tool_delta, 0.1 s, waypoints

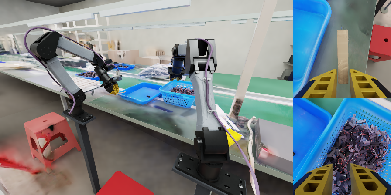R 197 237 853, 7 81 58, 100 -6 -3, 24. L -196 299 758, 57 80 -18, -29 -1 -96, 15. Camera 397, 0 40 91, 100 0 0

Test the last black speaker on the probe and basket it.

R508428472512499471501 L501499500500501501485
